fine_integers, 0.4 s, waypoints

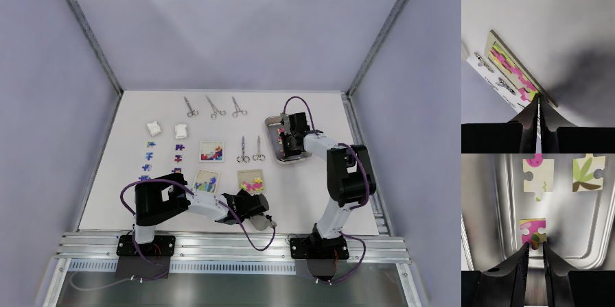R 386 -227 21, 48 12 -87, 23 -97 -1, 15. L 205 -49 14, 59 -33 -74, -50 57 -65, 0. Camera -176 0 942, 52 1 -86, 2 -100 0
38616,-22724,2075,-29532,-3337,-7746,1496,20508,-4893,1433,-10059,23756,-7900,0

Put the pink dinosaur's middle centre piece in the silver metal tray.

39046,-22605,5034,-29167,-3391,-8866,1454,20145,-4609,950,-10015,24008,-7650,0
